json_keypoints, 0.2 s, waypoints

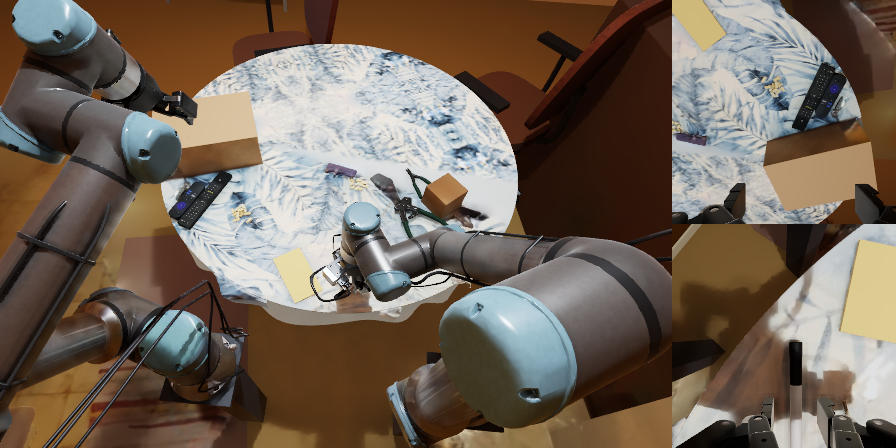R 240 -29 22, 0 0 -100, 71 70 0, 39. L 376 366 425, 47 0 -88, -2 100 -1, 87. Camera -177 4 952, 54 2 -84, 8 -100 3
{"right": {"points": [240.0, -29.7, 141.5, 218.7, -50.3, 21.6, 260.5, -8.7, 21.5]}, "left": {"points": [320.5, 365.0, 531.4, 375.4, 419.2, 425.0, 377.6, 311.9, 425.6]}}

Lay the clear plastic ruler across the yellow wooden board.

{"right": {"points": [254.9, -30.5, 175.5, 233.9, -50.9, 55.5, 275.7, -9.4, 55.6]}}
